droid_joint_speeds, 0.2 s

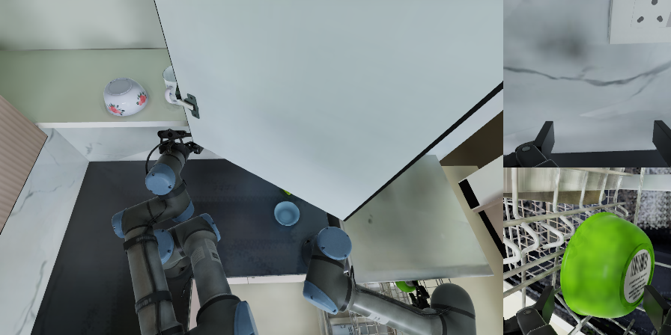R joints -202 -184 -47 -236 217 -31, -119 -824 -296, 82 -13 -56, 57 6 82, 80. L joints -66 -36 -150 -28 68 14, 374 221 317, 86 -2 -52, -3 -100 0, 87. Camera -196 -12 1069, 50 -1 -86, -3 -100 0

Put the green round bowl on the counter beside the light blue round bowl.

[0.06, 0.05, -0.11, 0.13, -0.02, 0.10, 0.08, 0.00, 0.00, 0.00, 0.00, 0.00, 0.00, 0.00]
